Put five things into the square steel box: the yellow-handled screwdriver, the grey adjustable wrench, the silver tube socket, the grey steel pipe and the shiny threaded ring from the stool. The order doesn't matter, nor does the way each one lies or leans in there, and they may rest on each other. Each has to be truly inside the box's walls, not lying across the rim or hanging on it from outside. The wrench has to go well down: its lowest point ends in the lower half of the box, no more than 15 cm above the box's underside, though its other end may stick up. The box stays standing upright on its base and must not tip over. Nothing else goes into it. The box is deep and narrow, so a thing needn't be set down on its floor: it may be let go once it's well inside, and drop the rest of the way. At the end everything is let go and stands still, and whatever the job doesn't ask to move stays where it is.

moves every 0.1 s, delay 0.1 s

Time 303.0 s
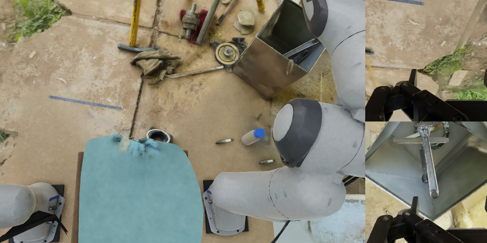C573 R627660389524597507487496599087e578596268 L376663325498588547400498499088e392619175

hold
hold
hold
hold
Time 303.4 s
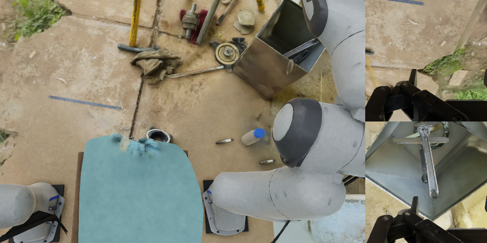C573 R627660389524597507487496599087e578596268 L376663325498588547400498499088e392619175

hold
hold
hold
hold
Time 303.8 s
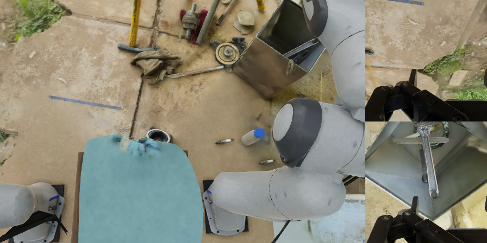C573 R627660389524597507487496599087e578596268 L376663325498588547400498499088e392619175

hold
hold
hold
hold
